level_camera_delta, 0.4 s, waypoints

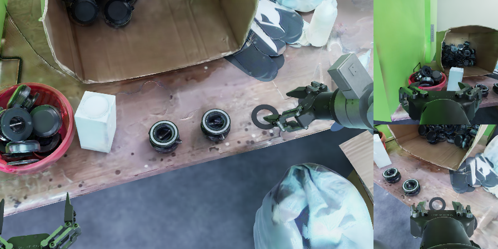R 181 893 495, -48 77 42, 67 2 74, 73. L -247 800 277, -10 24 96, 99 -1 11, 103. Camera 953, 0 89 45, 100 0 0

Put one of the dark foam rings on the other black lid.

R579522534480500476499
